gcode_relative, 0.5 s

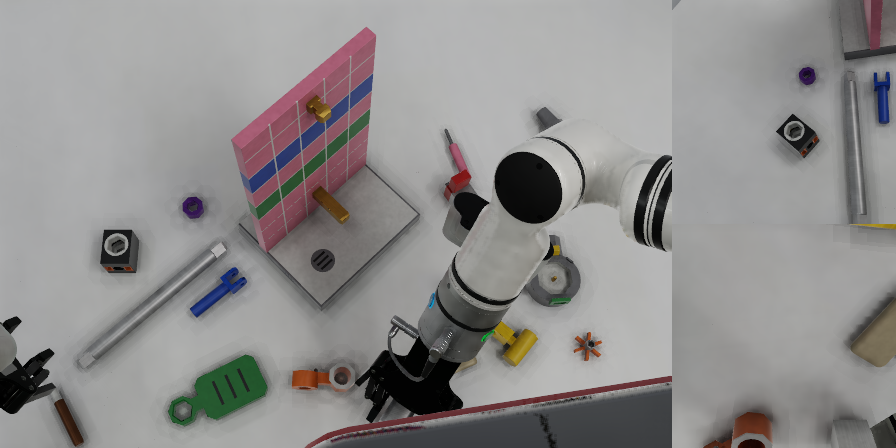R 189 -18 39, -36 34 -87, -69 -72 0, 34. L 291 300 143, 43 -19 -88, -76 -61 -24, 33. Camera 100 55 831, 35 -6 -93, -16 -99 0

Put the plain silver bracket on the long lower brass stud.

T1 G91 G1 X0.4 Y-0.1 Z3.4 A0.0 B0.0 C0.0 S0.0
T2 G91 G1 X0.8 Y-4.3 Z-1.9 A0.5 B0.0 C-0.8 S33.2
